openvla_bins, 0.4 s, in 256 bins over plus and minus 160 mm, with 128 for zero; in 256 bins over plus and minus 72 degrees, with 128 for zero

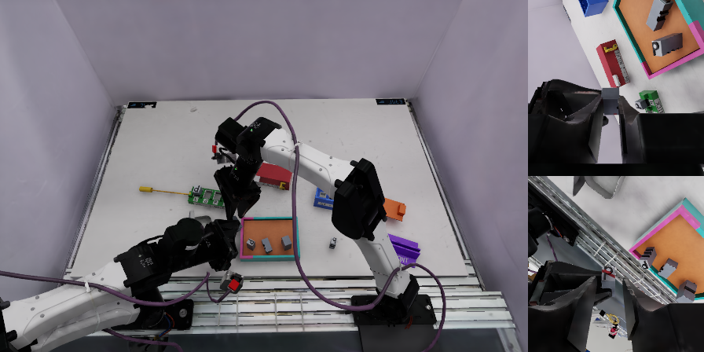R -77 95 820, -41 70 58, 75 -9 65, 31. L -73 132 804, 74 -8 66, -41 72 55, 18. Camera 881, -2 -56 -83

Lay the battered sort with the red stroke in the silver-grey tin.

138 123 121 129 129 127 95 112 134 129 118 121 125 0
